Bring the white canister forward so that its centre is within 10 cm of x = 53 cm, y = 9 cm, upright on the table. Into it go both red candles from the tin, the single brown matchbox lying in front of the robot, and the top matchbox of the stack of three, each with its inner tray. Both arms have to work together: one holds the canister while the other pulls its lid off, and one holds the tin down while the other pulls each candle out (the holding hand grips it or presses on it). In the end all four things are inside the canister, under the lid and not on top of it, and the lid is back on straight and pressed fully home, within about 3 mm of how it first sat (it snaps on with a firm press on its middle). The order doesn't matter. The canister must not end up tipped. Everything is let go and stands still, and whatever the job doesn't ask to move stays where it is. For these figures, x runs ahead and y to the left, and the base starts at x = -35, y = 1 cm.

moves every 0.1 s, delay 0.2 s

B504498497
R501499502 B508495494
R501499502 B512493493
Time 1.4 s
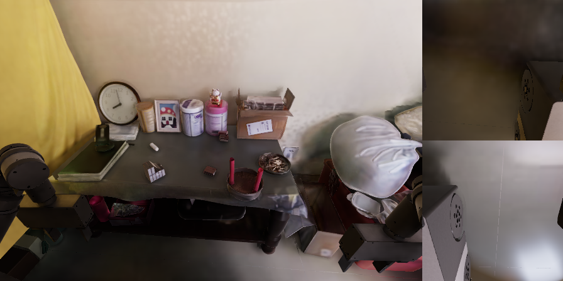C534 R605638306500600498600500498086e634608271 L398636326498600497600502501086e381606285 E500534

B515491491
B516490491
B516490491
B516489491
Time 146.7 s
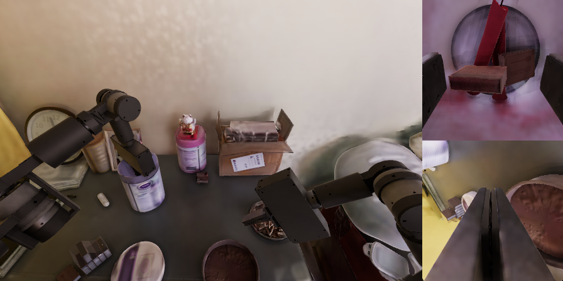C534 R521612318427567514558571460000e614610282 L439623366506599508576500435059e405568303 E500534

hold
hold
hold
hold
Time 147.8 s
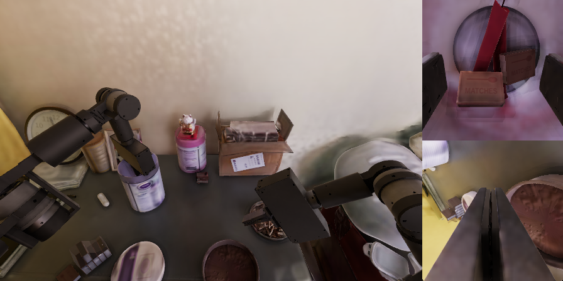C534 R521612318427567514558571460000e614610282 L439623366506599508576501435058e405568303 E500534

L506479499504502495500e492503500
L507461499508502492500e487505500
L502449501511500491500e484507500
L494450502512498491500e486507500
L492466502508498493500e490506499
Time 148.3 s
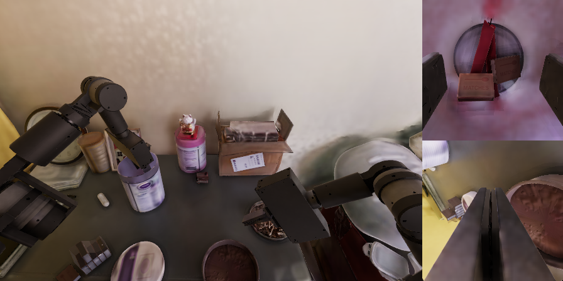C534 R521612318427567514558571460000e614610282 L442610366515597516574499433058e401569303 E500534

L495487501503499497500e496502500
L499498500
hold
hold
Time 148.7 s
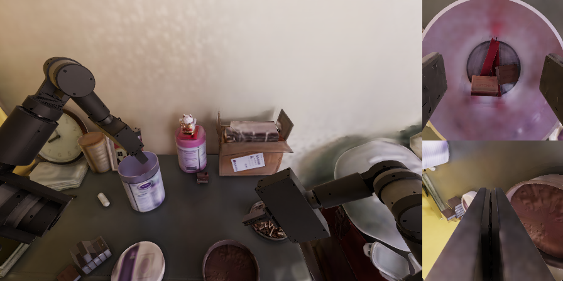C534 R521612318427567514558571460000e614610282 L440598366522594526576500435058e398571303 E500534

hold
L499500499500501497500e495503499
L495498494501505491500e480512496
L488493487503510483500e463523491
L478486480507513479500e450531483
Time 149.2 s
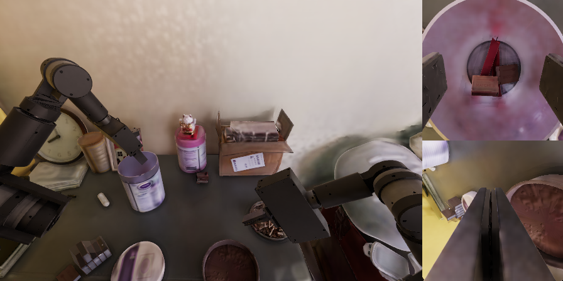C534 R521612318427567514558571460000e614610282 L439598366526593526575498434058e395573302 E500534

L467479474512512479500e444534475
L460474468515510481500e445533468
L460474465516509486500e451527466
L467478468515507492500e462519469
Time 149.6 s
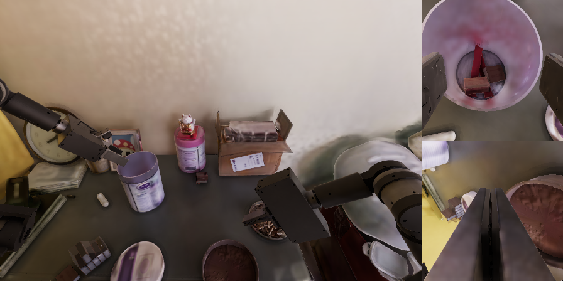C534 R521612318427567514558571460000e614610282 L428591356556577530559488420058e376584295 E500534

L480487479510503496500e477511480
L492496492504501499500e492504492
L498500499
hold
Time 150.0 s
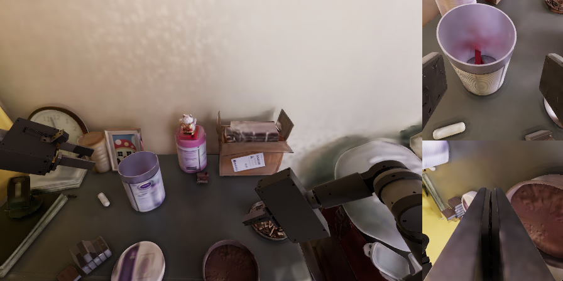C534 R521612318427567514558571460000e614610282 L417583346567564538551497414058e362592284 E500534

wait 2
L501501498499500499500e500502499
L505505494498501496500e501508496
L509510489497503493500e502517492
L511514484496504490500e504525487
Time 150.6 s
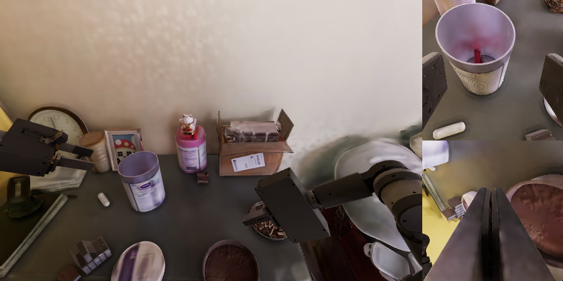C534 R521612318427567514558571460000e614610282 L417584345568564537551496414058e362594283 E500534

L512517478495504486500e505532480
L512518474494503483500e505537473
L509517470493502482500e506539467
L506516467492501480500e508539461
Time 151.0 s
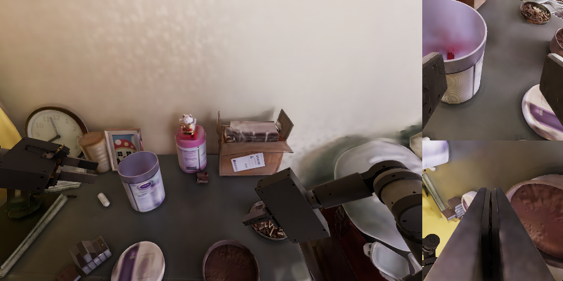C534 R521612318427567514558571460000e614610282 L422590337580553529544482412058e363604276 E500534

L501515466492499479500e509539454
L495513466491497479500e509535448
L490510465491495480500e509530443
L485508466492492481500e510525438
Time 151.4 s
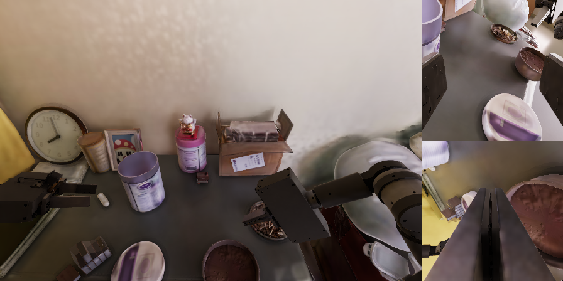C534 R521612318427567514558571460000e614610282 L424596323592530525536461415058e366620259 E500534

L480508467492490482500e511519436
L477507468492490484500e511512437
L476505470492489487500e511506441
L476503472493489489500e510500444
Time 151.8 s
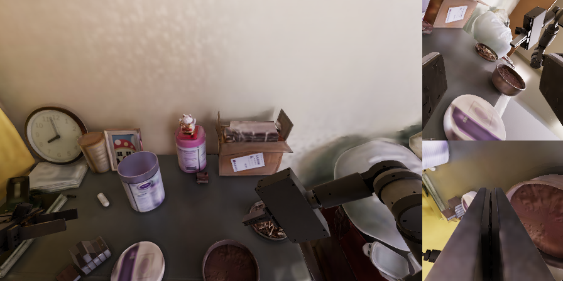C534 R521612318427567514558571460000e614610282 L417599309594507534532442425058e371630234 E500534

L477502474494490491500e509496449
L480501478494490494500e508494456
L484501482495492496500e508493465
L488501487497494497500e505494475
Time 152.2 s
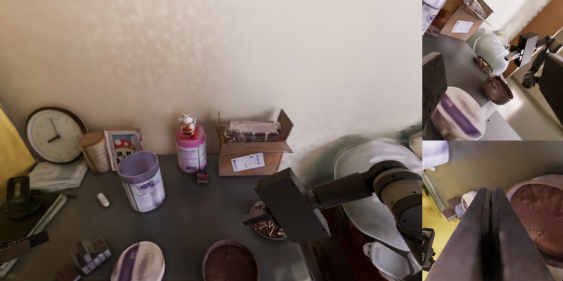C534 R521612318427567514558571460000e614610282 L407600298588497548533431436058e375630212 E500534

L493500492498497498500e503496485
L497500497e501498495
hold
hold
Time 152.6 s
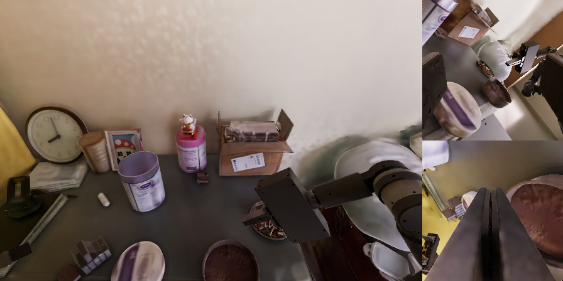C534 R521612318427567514558571460000e614610282 L403600293584496555535427441058e377628202 E500534

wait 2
L503501500500500499500e502499497
L510503499500501496500e505497489
L518507497499501491500e509493480
L524512496498500487500e513489471
L527516495496498484500e515484465
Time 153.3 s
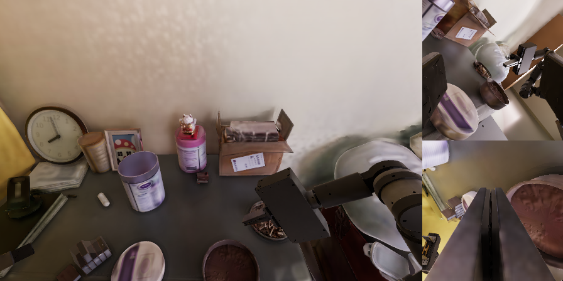C534 R521612318427567514558571460000e614610282 L405601293584492554531426441058e378627199 E500534

L529521495493495481500e518479461
L528529495490491480500e520474459
L527537493486488482500e522470459
L527544489482485484500e523465461
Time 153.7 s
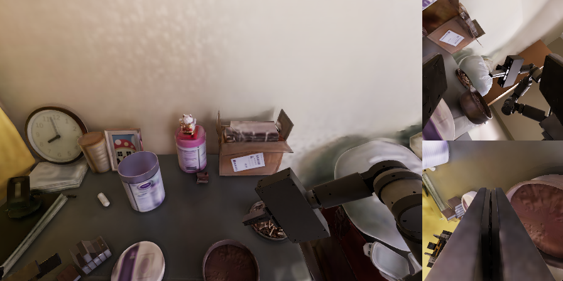C534 R521612318427567514558571460000e614610282 L417608291577476560515417447058e385620184 E500534

L527549484479484486500e523462464
L528551479477485489500e522463470
L528548476478487493500e520465476
L525541475480490496500e517469481
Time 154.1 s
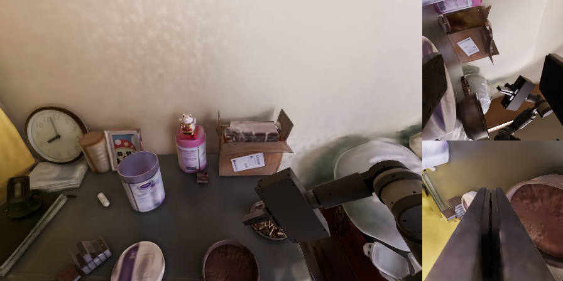C534 R521612318427567514558571460000e614610282 L429627286556480580505404472058e394606169 E500534

L520531478484493497500e513476487
L512518485491496498500e508486493
L505507494497499499500e503495498
hold
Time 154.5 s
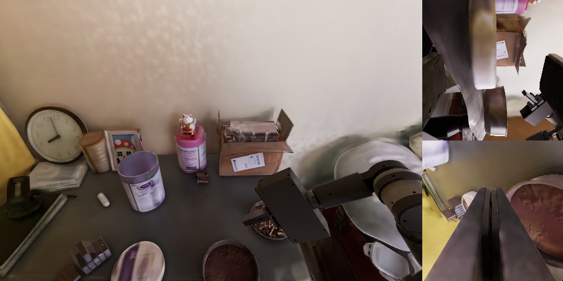C534 R521612318427567514558571460000e614610282 L439642276544499590501400498058e400595162 E500534

hold
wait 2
L505501510e501506503
L513502529e501520511
L515501533e501523513
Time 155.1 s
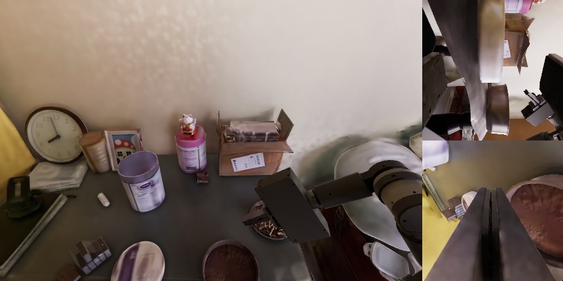C534 R521612318427567514558571460000e614610282 L439644276543500590500400500058e401595162 E500534

L508500517e501512507
L501500504
hold
hold
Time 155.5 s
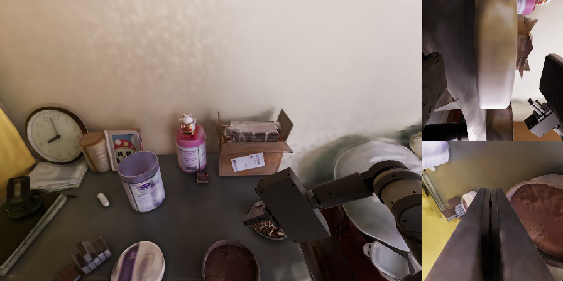C534 R521612318427567514558571460000e614610282 L443644286543500590500400500058e401601166 E500534

hold
L500499501e500499500
L501497503e501500500
L500497503e501500500
L500498502e500499500
hold
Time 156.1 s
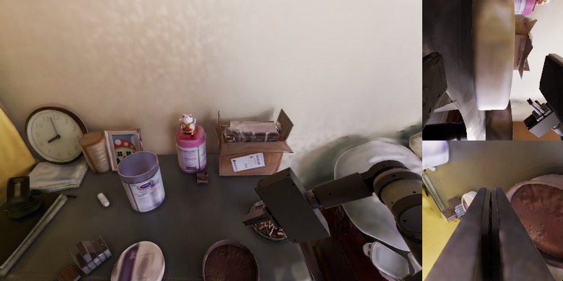C534 R521612318427567514558571460000e614610282 L444644286543499590500400500058e401601166 E500534

hold
hold
hold
L500500500500500500460
L500500500500500500460
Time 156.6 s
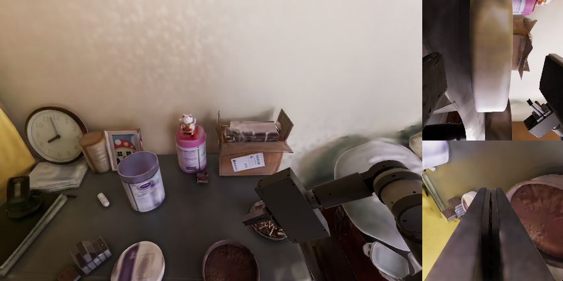C534 R521612318427567514558571460000e614610282 L443643287543500590500400500058e402601166 E500534

L500500500500500500464
L500500500500500500476
L500500500500500500477
L500500500500500500477
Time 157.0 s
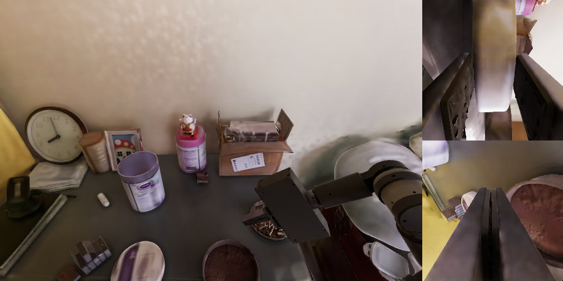C534 R521612318427567514558571460000e614610282 L443643287543500590500400500024e402601166 E500534

L500500500500500500477
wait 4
L500494500
L500488500
L500486499
L500486500
L500493500
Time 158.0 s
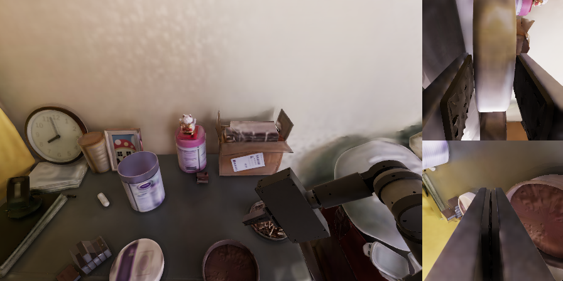C534 R521612318427567514558571460000e614610282 L443640287543499590500400499024e401600165 E500534

hold
Le494499500
Le494499500
hold
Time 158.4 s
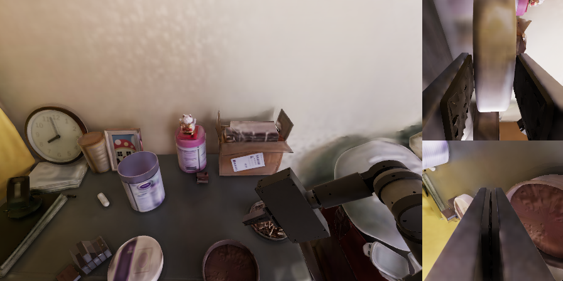C534 R521612318427567514558571460000e614610282 L443637287543499590500400499024e400598164 E500534

hold
hold
hold
L501497501e498500501
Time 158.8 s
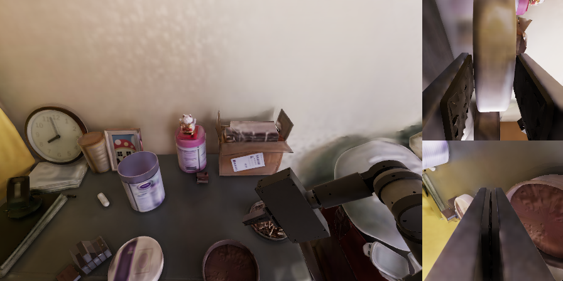C534 R521612318427567514558571460000e614610282 L443637287543499590500400499024e399599164 E500534

L504491505502503498490e493506504
L507483510505507495490e487516511
L509474515508510493490e480523517
L511468516510513493490e475528524
L513463515511516493490e471529530
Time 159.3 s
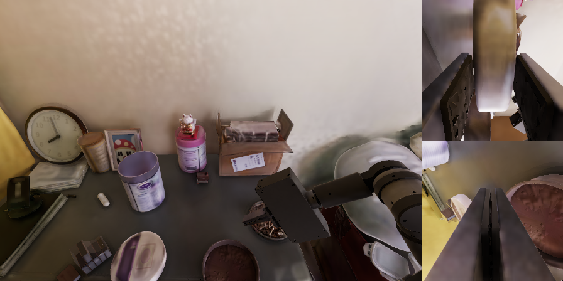C534 R521612318427567514558571460000e614610282 L445633290549494587494400496024e395602167 E500534

L515460513511518493490e467529537
L515460510510520494490e465527542
L513462506509522497490e464523547
L511465503509522500490e464518550
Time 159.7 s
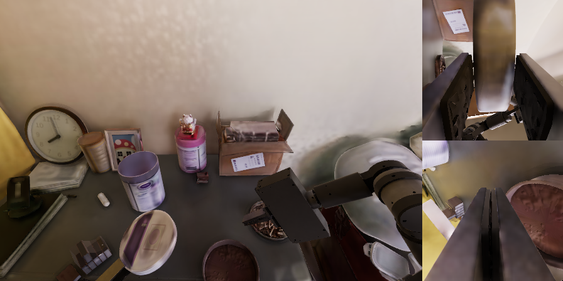C534 R521612318427567514558571460000e614610282 L451617296566475571480403485024e382614181 E500534

L509469501507522502490e464512551
L507473499505521505490e466505550
L504478498504518508490e468499547
L501483499502515509490e471494542
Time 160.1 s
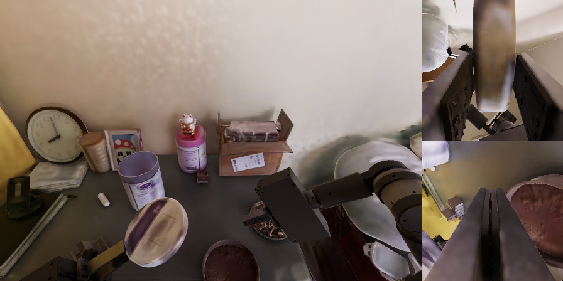C534 R521612318427567514558571460000e614610282 L455603297585469543474405483024e368621201 E500534

L498487500501513509490e475491537
L497490500501510509490e479490531
L496493501500507508490e483489524
L497496501500505506490e488491517
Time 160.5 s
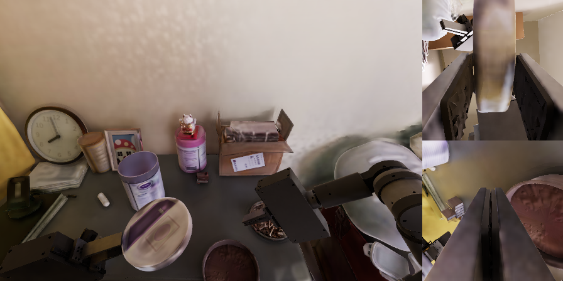C534 R521612318427567514558571460000e614610282 L456596297595479522482403487024e356619217 E500534

L498497500500502504490e493494509
Le497497503
hold
hold
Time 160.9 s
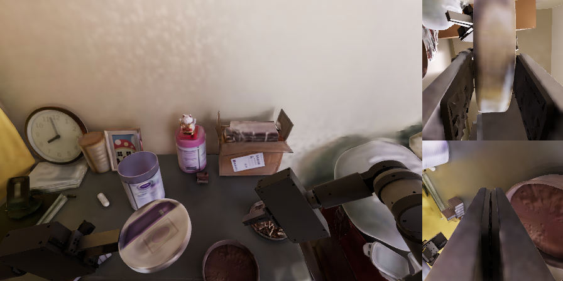C534 R521612318427567514558571460000e614610282 L455594296598487516489401488024e352616224 E500534

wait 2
L497502508500499501490e501501503
L488505527499494503490e504504506
L475507550498487506490e506507509
L461507568497481506490e508509512
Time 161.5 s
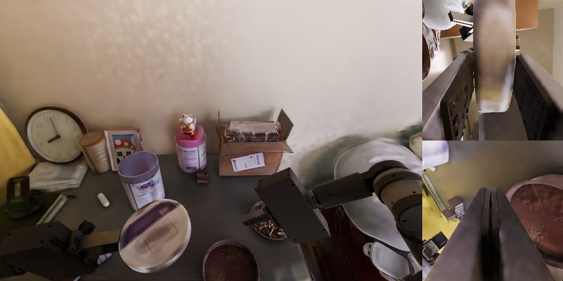C534 R521612318427567514558571460000e614610282 L454595299598489518491401489024e352616225 E500534

L449504576496478505490e510510515
L442500575494477502490e511510517
L442496566495478500490e510508516
L450495550496482499490e508506513
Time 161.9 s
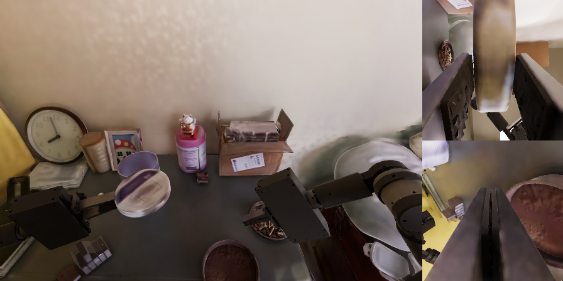C534 R521612318427567514558571460000e614610282 L436598327589498545501400495024e355619230 E500534

L468496529497489499490e505504509
L488498511499496499490e502501504
L498499502
hold
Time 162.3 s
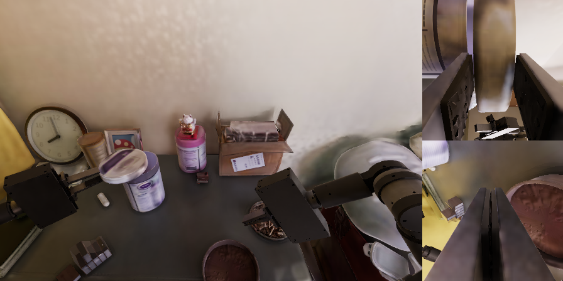C534 R521612318427567514558571460000e614610282 L418597346577501564501400500024e358622234 E500534

hold
hold
L504499504
L509499508499500501490
L510499510
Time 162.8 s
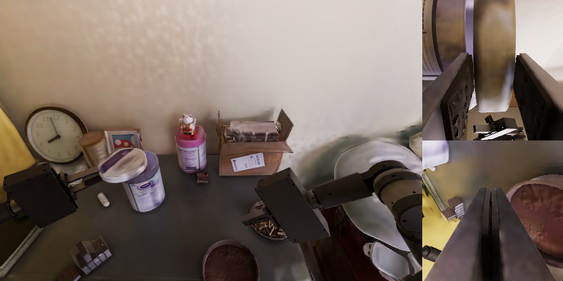C534 R521612318427567514558571460000e614610282 L418596346577500564500400500024e358622235 E500534

L509499510500500502490
L510498509499500502490
L510498509
L509498510499500501490
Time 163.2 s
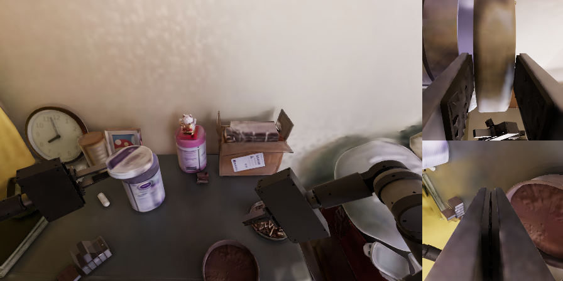C534 R521612318427567514558571460000e614610282 L422596350577502563502400502024e358621239 E500534

L509498510
L506498506
L505501504498500503490
L505504505496500506490
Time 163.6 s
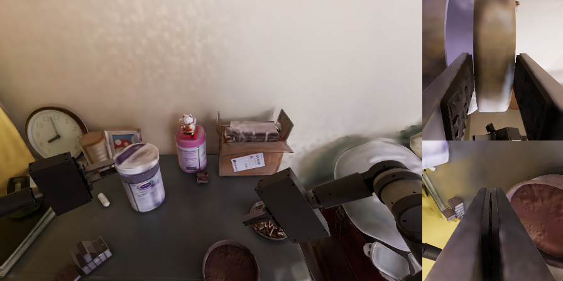C534 R521612318427567514558571460000e614610282 L426595354577504563503400503024e358620244 E500534

L500503502497500505490
L496502498498500503490
L495502497
L495502496
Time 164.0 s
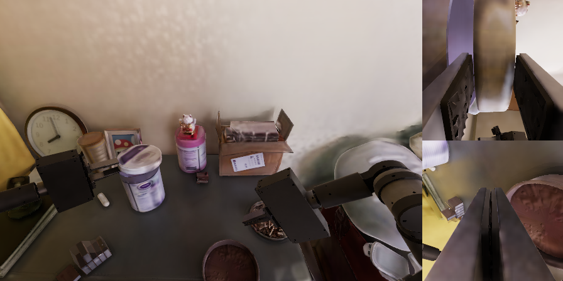C534 R521612318427567514558571460000e614610282 L427597355577511563509401508024e356618247 E500534

L496503497501500499490
L497504498
L499505498
L499505498501500499490
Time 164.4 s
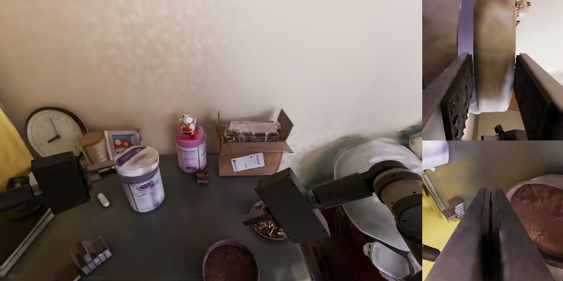C534 R521612318427567514558571460000e614610282 L425598354576512563510401507024e355617245 E500534

L499503499
L499502500501500498490
L500503500
L500504500501500498490
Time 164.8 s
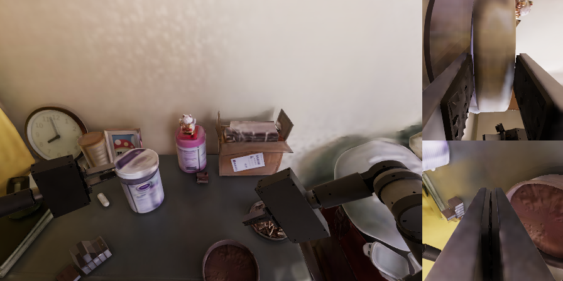C534 R521612318427567514558571460000e614610282 L425599353577510563509401506024e357619243 E500534

L500503500
L500503500501500498490
L500503500
L500503500501500498490
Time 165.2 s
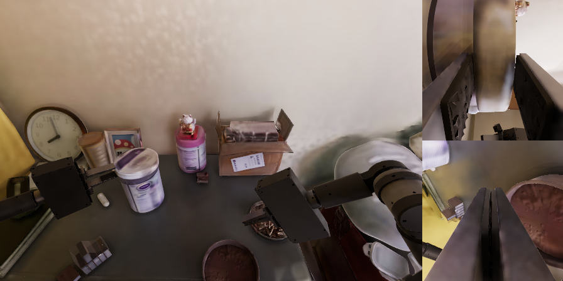C534 R521612318427567514558571460000e614610282 L425600353577507563506400504024e358621242 E500534

hold
L500502500
L500502500
L500502500501500499490
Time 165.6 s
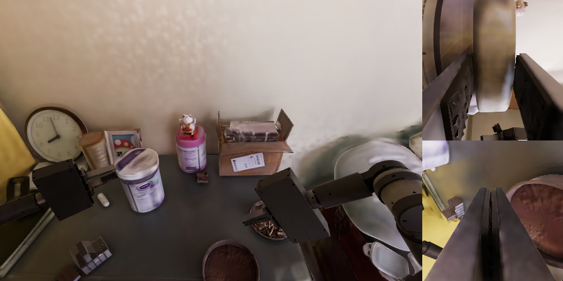C534 R521612318427567514558571460000e614610282 L425601353577504564504400502024e360622241 E500534

L500502500
L501502500501500499490
L501502500
L500502500500500498490
